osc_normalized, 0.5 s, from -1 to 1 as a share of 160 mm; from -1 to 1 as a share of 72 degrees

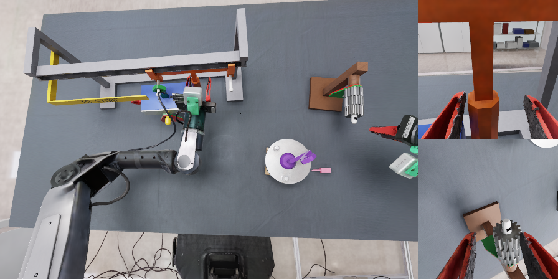R 388 -396 224, 27 30 -92, 30 88 37, 35. L 548 52 196, 99 -13 -6, -13 -99 -3, 50. Camera 304 -8 717, 15 7 -99, -2 -100 -7

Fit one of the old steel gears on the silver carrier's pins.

[0.332, 0.023, -0.075, 0.053, -0.055, 0.101, 0.25, 0.000, 0.000, 0.000, 0.000, 0.000, 0.000, -0.03]
